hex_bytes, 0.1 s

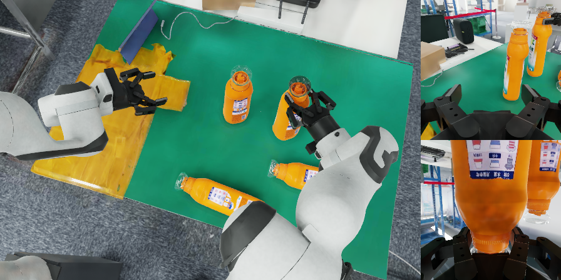R 249 933 460, -46 8 88, -88 2 -47, 50. L -153 971 498, 85 34 40, 42 1 -91, 85. Camera 1223, 0 95 32, 100 0 0

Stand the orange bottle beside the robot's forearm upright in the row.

8157F181980A7D7805DF2800800800800800800011
